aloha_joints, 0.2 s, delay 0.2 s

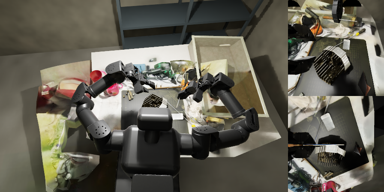R joints -43 -70 37 -107 -7 -38 86, 380 -204 219, 0 46 -89, 35 83 43, 3. L joints -72 42 -62 -104 -5 -22 -76, 419 4 249, 9 -56 -82, -15 81 -57, 47. Camera -190 30 1275, 47 2 -88, 4 -100 0
[-1.255, 0.738, -1.083, -1.818, -0.087, -0.385, -1.323, 0.44, -0.748, -1.221, 0.654, -1.865, -0.131, -0.665, 1.501, 0.03]

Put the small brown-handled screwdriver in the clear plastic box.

[-1.219, 0.687, -1.129, -1.856, 0.006, 0.013, -1.405, 0.45, -0.708, -1.473, 0.633, -1.813, -0.190, -0.556, 1.528, 0.00]
